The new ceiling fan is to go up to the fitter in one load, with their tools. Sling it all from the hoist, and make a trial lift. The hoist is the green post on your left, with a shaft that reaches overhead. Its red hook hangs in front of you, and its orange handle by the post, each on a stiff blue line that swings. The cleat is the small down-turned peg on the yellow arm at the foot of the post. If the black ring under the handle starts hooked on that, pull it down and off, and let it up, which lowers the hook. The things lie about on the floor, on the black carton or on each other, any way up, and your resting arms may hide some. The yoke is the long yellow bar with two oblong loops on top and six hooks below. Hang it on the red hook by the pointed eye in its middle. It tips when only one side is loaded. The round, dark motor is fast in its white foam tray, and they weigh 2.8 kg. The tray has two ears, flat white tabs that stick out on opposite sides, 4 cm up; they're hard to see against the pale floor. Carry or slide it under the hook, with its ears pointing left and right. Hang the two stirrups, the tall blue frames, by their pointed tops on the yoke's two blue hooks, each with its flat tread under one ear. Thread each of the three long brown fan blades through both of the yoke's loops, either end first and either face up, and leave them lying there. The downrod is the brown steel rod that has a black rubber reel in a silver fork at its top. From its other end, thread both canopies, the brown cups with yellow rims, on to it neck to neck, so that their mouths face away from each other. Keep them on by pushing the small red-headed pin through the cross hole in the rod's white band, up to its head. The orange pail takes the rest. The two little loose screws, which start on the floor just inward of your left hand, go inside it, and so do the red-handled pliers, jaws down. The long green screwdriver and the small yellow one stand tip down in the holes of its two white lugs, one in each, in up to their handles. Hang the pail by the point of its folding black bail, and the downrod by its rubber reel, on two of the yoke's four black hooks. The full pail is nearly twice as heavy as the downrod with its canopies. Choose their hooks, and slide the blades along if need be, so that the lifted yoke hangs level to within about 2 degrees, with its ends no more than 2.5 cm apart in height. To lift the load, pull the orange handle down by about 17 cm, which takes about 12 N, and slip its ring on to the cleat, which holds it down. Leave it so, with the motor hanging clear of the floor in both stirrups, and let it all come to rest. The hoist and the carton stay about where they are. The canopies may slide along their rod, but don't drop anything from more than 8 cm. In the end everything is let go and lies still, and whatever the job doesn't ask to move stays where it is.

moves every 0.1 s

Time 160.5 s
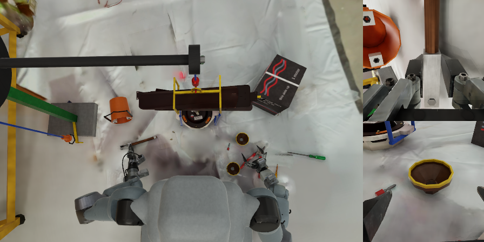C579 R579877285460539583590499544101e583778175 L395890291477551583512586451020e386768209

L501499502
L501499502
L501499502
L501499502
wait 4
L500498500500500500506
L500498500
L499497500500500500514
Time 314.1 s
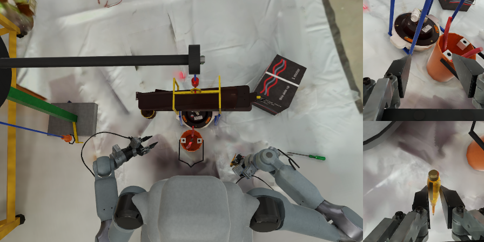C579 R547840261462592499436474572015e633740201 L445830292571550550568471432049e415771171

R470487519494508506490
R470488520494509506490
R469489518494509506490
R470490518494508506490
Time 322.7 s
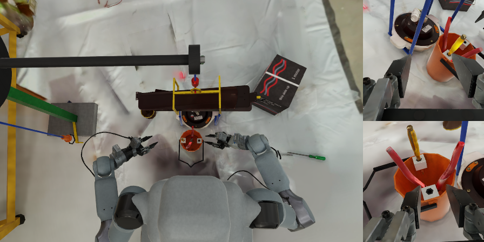C579 R514845294418555516526511596032e606777202 L445830292571550550568471432049e415771171

R531503495496511502500
R534503495495513502500
R531504494495512501500e500490473
R530503495495512502500e498490473
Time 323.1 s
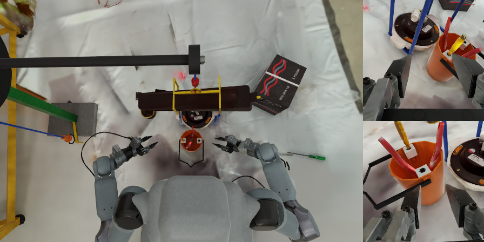C579 R525847292420555525540517590032e607773193 L445830292571550550568471432049e415771171

R532501495495513503500
R531503495496511501500
R531505494495512501500
R534504495494514502500
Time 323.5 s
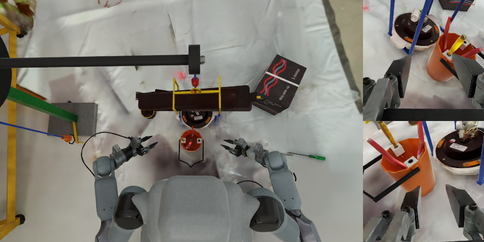C579 R539848290424553537556525579032e606768183 L445830292571550550568471432049e415771171

R530505494495512502500
R530505495495511502505
R533504495494513502505
R530505495494512501500
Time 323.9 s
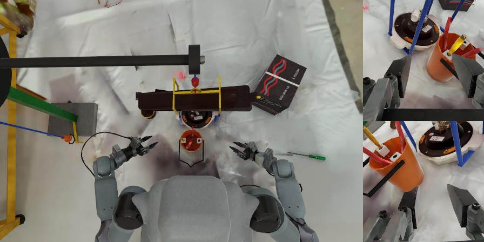C579 R552849287429554545568533566036e605764175 L445830292571550550568471432049e415771171

R529505493494512502500
R533505494494513503500
R529506494495511502500
R529505494494511501500e490497487
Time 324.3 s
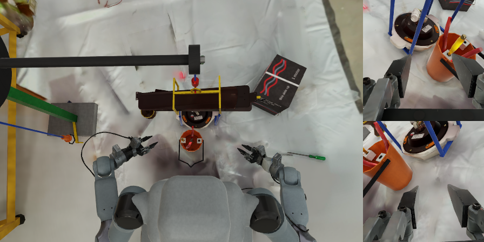C579 R564851285436556552576540551037e602761170 L445830292571550550568471432049e415771171

R532505494493514502500
R527504495495512502500
R528505494495511502500
R533505494493513503500
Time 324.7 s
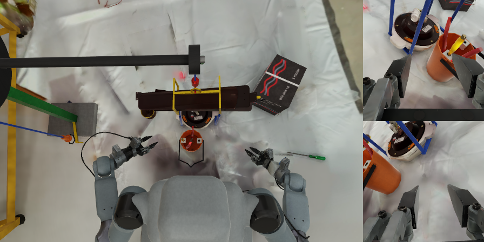C579 R573853283442558558581545536037e598760166 L445830292571550550568471432049e415771171

R527505494494511502500
R526505494494511502500
R531505493493514503500
R527505494495511502500
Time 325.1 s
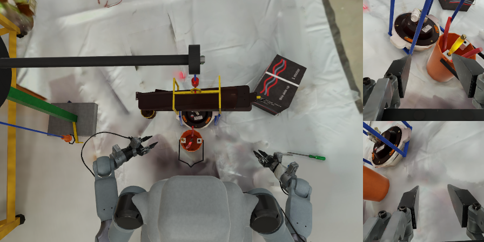C579 R587855279451562562584552515037e595759163 L445830292571550550568471432049e415771171

R526505494495511502500
R532505494493514503500
R526505494494510502500
R526504495494510502505
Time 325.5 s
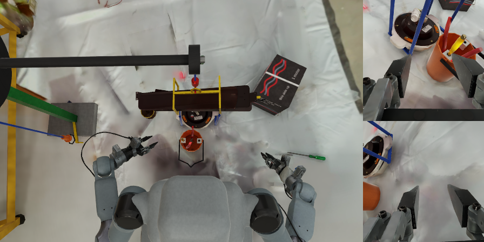C579 R597857277458565564584555499037e593759161 L445830292571550550568471432049e415771171

R531505495493514503505
R526504496495511502500
R525504496495511502500e506495499
R532505496493514503500e508493500
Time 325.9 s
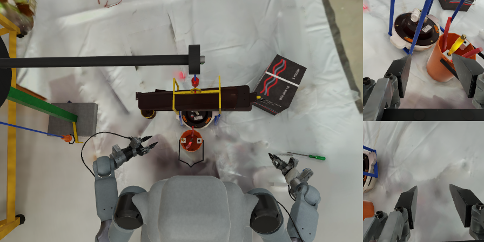C579 R608859275467568565579557480041e592759160 L445830292571550550568471432049e415771171

R524506493494509502500
R524505496495510502500
R531505497493513502500
R525503499495510501500e513492503
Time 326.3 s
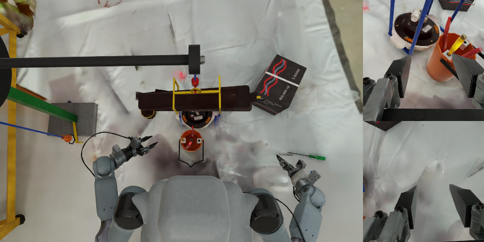C579 R620862271475574562573557461041e592759161 L445830292571550550568471432049e415771171

R526503500495510502500e518489504
R530508495492512503500
R523506496494510502500
R525503502495511502500e509497505
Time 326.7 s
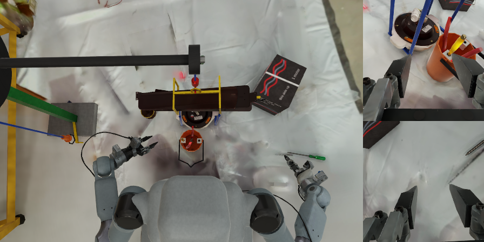C579 R632864270483579559562555444041e596758163 L445830292571550550568471432049e415771171

R531505500493514503500e514497508
R524505498494509501500
R523505499495510501500
R531505502494513502500e515498511
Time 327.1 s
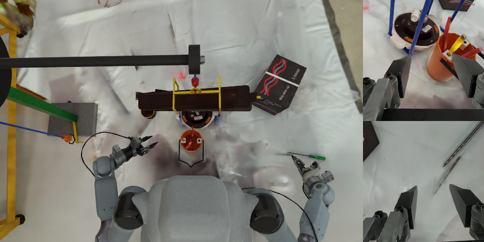C579 R643867269491584554549551429041e600758165 L445830292571550550568471432049e415771171

R525503503495510502500e519492510
R525505501494509501500
R529508499492513502500
R524503503495510502500e515496513
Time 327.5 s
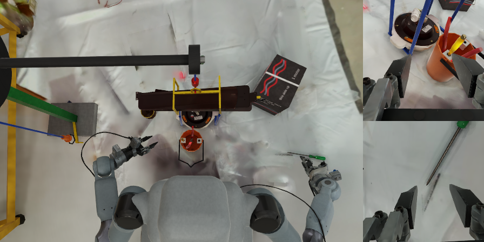C579 R654869269497588547535545418041e605758170 L445830292571550550568471432049e415771171

R526502505495510502505e521491515
R531508498492512502505
R524506501494510501500
R525504504495510501500e518494518
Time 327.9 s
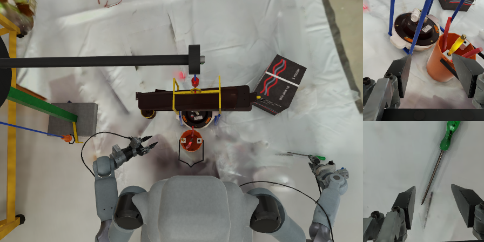C579 R665871268501592539520538410046e612758177 L445830292571550550568471432049e415771171

R531505503493513502500e523491525
R526505500494509501500
R523506501495510502500
R525507500494511502500e516496525
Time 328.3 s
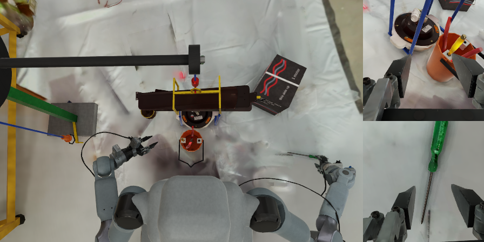C579 R674873267503595531507530405046e618757184 L445830292571550550568471432049e415771171

R526503505495510501500e518492526
R515503500496505500500
R510504499497505501500
R511503500497506501500
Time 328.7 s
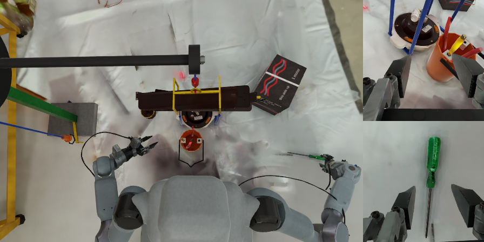C579 R682874268505597524495524403046e623755192 L445830292571550550568471432049e415771171

R513501504498505501500e510494516
R510502503498504501500e510492515
R510502500497503500500
R507503500498503500500
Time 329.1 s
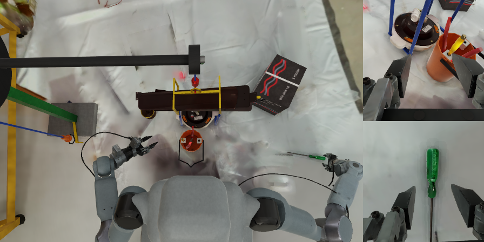C579 R686875268505598521489521403046e626754197 L445830292571550550568471432049e415771171

R507501502499503500500
R507501502499503501500
R506501502e506495510
R503500502e506493506
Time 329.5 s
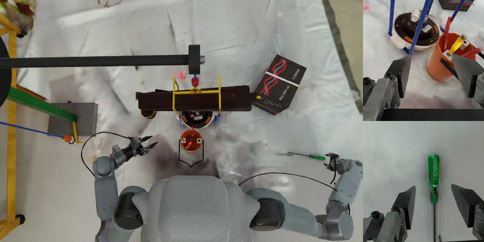C579 R689875268505598519485520403046e627754200 L445830292571550550568471432049e415771171

hold
hold
R499500502
R499500502
R500513503500501500500
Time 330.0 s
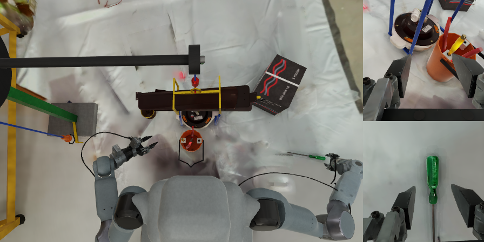C579 R689876268505598519486519403046e627753201 L445830292571550550568471432049e415771171

R501524505
R499524503
R501519501
R501516502
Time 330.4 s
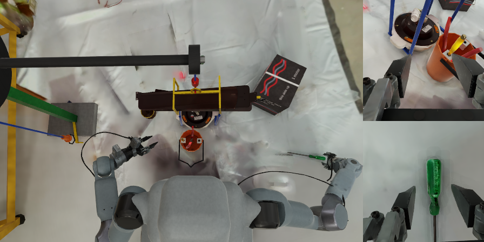C579 R690885270506598519485519403046e625759208 L445830292571550550568471432049e415771171

R500515501
R500511501
R500509501500501500494e501500511
R500508501500501500494e502499511
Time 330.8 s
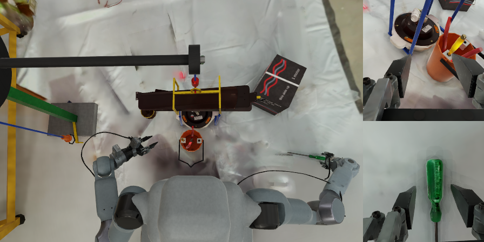C579 R689889270506598519484520403043e624761213 L445830292571550550568471432049e415771171

R501507499499500500495
R501507501499500500492
R500508502500500500493
R499506501500500500495
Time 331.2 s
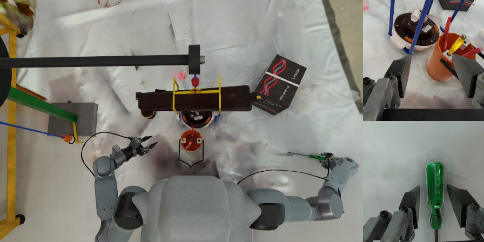C579 R690892271506598519484519403035e624762216 L445830292571550550568471432049e415771171

R500503499500500500465
R500501501500500501466
R499501500500500501479
R499501500500500500480
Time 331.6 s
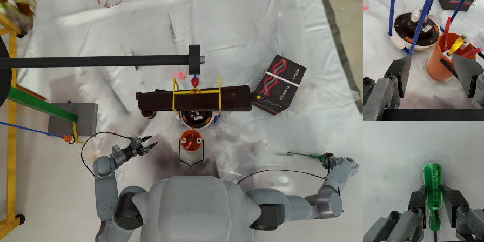C579 R690892271506598519484519403021e624762217 L445830292571550550568471432049e415771171

R499501500500500500480
R499501500500500500480
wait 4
R498486497
R497471494
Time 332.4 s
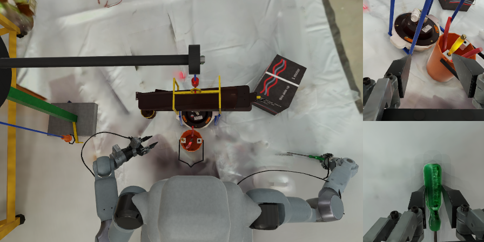C579 R689889269506598518483519403021e625760213 L445830292571550550568471432049e415771171

R493464496502496499490
R484467501505493499490
R472475502507491499490
R467479505509489498490
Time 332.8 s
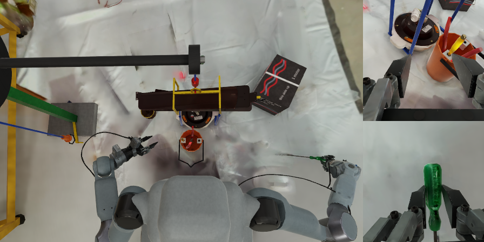C579 R683878269507596526491527404021e628749197 L445830292571550550568471432049e415771171

R472485505507491498490
R472486504507491498490
R468484507509489498490e501479478
R469488503508490499490e500482482
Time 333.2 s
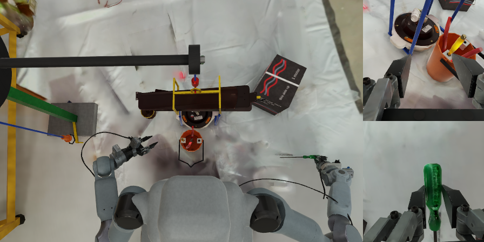C579 R674873271506593537504537407021e628742187 L445830292571550550568471432049e415771171

R469487503508490498490
R467485505509490497490
R468487504508491499490
R469486505509491499490
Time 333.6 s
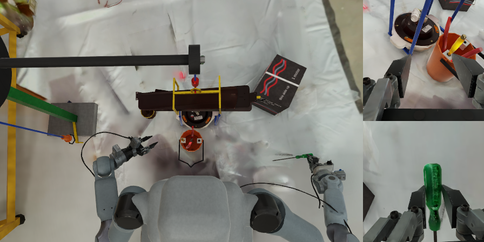C579 R660867273504587550519548415021e626736179 L445830292571550550568471432049e415771171

R469484506510490498490
R470487503508491498490
R470487504508491498490
R467485506509489498490
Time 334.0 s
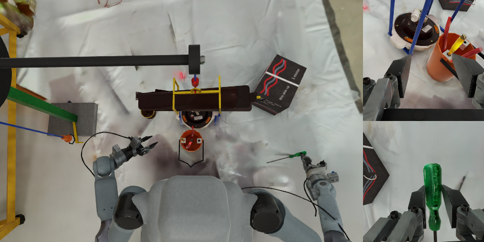C579 R649861275499579561533558425021e623734174 L445830292571550550568471432049e415771171

R470487504508491499490
R470487503508491498490e490501487
R467486504509490498490e489502486
R471487505509492499490
